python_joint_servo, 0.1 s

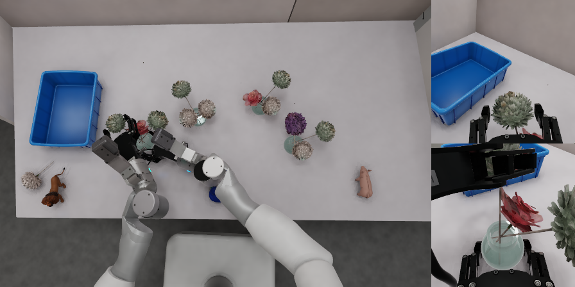R joints 43 -5 -67 -44 33 2 17, 535 190 21, 44 83 -34, 89 -46 0, 60. L joints -6 12 20 -96 -32 3 56, 561 250 116, 86 44 -25, 50 -83 25, 66. Camera 295 -15 895, 25 -1 -97, -4 -100 0
right.servo_j([0.752, -0.090, -1.166, -0.769, 0.580, 0.032, 0.292])
right.gripper.move(0.060)
left.servo_j([-0.102, 0.209, 0.342, -1.670, -0.558, 0.060, 0.985])
left.gripper.move(0.066)

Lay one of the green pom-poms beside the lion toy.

right.gripper.move(0.047)
left.servo_j([-0.104, 0.207, 0.338, -1.671, -0.566, 0.061, 0.983])
left.gripper.move(0.026)
